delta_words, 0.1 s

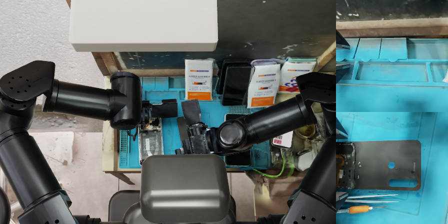R 82 1290 162, 0 100 -1, 98 0 18, 78. L -100 1274 352, 0 81 58, 0 58 -81, 23. Camera 1302, 0 98 22, 100 0 0

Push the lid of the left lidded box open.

R up 3 open 1 L away 4 tipaway 0 open 1
